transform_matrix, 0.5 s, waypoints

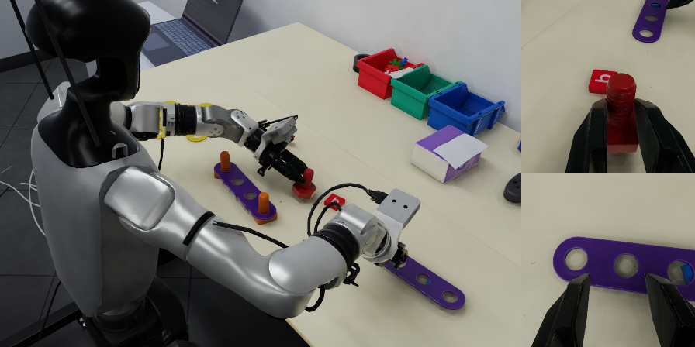R 365 -263 49, 66 12 -74, 16 -99 -1, 41. L 381 -23 54, 32 -86 -39, -93 -36 3, 20. Camera -188 -595 708, 49 61 -63, 78 -63 0
right matrix: 0.729 0.164 0.664 0.365 0.117 -0.986 0.115 -0.263 0.674 -0.006 -0.739 0.049; gripper: 0.041
left matrix: 0.162 -0.934 0.319 0.381 -0.354 -0.357 -0.865 -0.023 0.921 0.028 -0.388 0.054; gripper: 0.020

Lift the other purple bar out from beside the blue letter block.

right matrix: 0.729 0.052 0.682 0.359 0.028 -0.999 0.046 -0.288 0.684 -0.014 -0.730 0.047; gripper: 0.039
left matrix: 0.140 -0.942 0.305 0.379 -0.351 -0.335 -0.874 -0.032 0.926 0.016 -0.378 0.061; gripper: 0.000
